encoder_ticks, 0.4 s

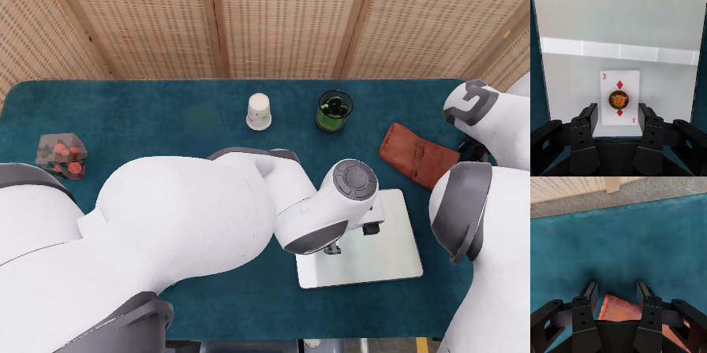R joints -6 46 -18 -96 20 138 12, 624 -500 17, -1 0 -100, -100 1 1, 45. L joints -26 19 -20 -133 13 151 -23, 359 -128 70, 0 0 -100, -98 -21 0, 46. Camera 147 -22 891, 38 5 -92, 12 -99 -1
1981,2571,1843,956,2273,3622,2182,45,1754,2263,1826,531,2191,3764,1791,46

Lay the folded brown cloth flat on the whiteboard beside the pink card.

1985,2564,1843,947,2273,3627,2184,45,1755,2316,1840,617,2201,3731,1829,46
